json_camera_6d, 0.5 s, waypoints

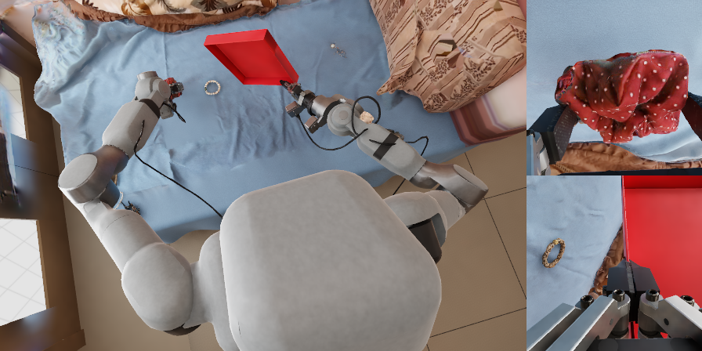R 66 -334 1021, -57 -60 55, -49 -29 -82, 2. L -376 -347 1148, -14 -34 93, -96 26 -5, 76. Camera 1137, 0 -19 -98
{"right": {"position": [0.066, -0.334, 1.021], "rotation": [-0.655, 0.744, 0.132, -0.491, -0.286, -0.823], "gripper": 0.002}, "left": {"position": [-0.376, -0.347, 1.148], "rotation": [0.228, 0.902, 0.366, -0.964, 0.262, -0.047], "gripper": 0.076}}

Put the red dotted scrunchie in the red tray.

{"right": {"position": [0.010, -0.234, 1.046], "rotation": [-0.777, 0.332, -0.535, 0.128, -0.749, -0.650], "gripper": 0.000}, "left": {"position": [-0.346, -0.305, 1.132], "rotation": [0.181, 0.916, 0.357, -0.977, 0.210, -0.042], "gripper": 0.036}}
